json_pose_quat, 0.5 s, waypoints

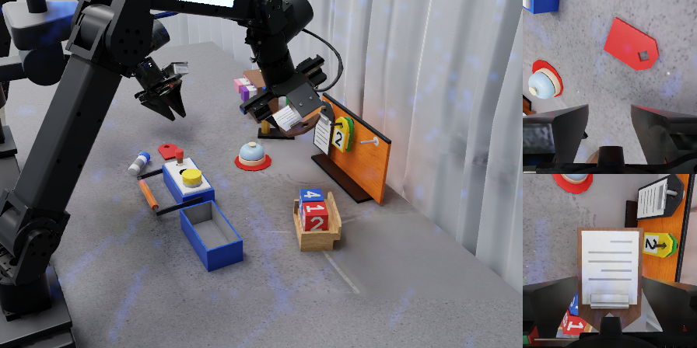R 504 -91 195, 40 12 -91, 92 -5 39, 72. L 394 245 80, 40 -34 -85, -31 82 -48, 43. Camera 23 -833 611, 41 74 -53, 87 -49 0
{"right": {"position": [0.504, -0.091, 0.195], "rotation": [0.099, 0.700, 0.682, 0.188], "gripper": 0.072}, "left": {"position": [0.394, 0.245, 0.080], "rotation": [0.168, -0.205, 0.940, -0.217], "gripper": 0.043}}

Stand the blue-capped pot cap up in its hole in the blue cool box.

{"right": {"position": [0.524, -0.104, 0.210], "rotation": [0.238, 0.557, 0.776, 0.177], "gripper": 0.061}, "left": {"position": [0.339, 0.230, 0.064], "rotation": [-0.024, -0.291, 0.930, -0.222]}}
